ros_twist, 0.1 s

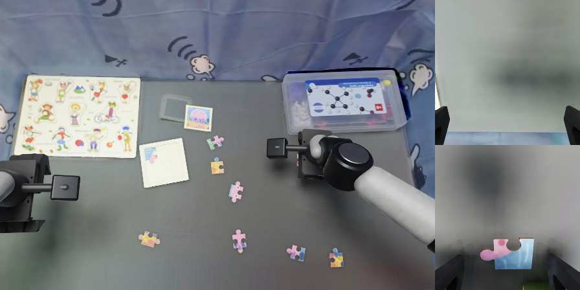R 407 -227 19, 1 0 -100, 100 -7 1, 62. L 302 331 138, 0 0 -100, -100 -4 0, 89. Camera 230 -6 743, 29 -1 -96, 1 -100 1

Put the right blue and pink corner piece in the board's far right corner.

right_twist: {linear: {x: -0.001, y: -0.006, z: -0.025}, angular: {x: 0.00, y: 0.00, z: 0.00}}
right_gripper: {position: 0.063}
left_twist: {linear: {x: 0.000, y: 0.000, z: 0.000}, angular: {x: 0.00, y: 0.00, z: 0.00}}
left_gripper: {position: 0.089}
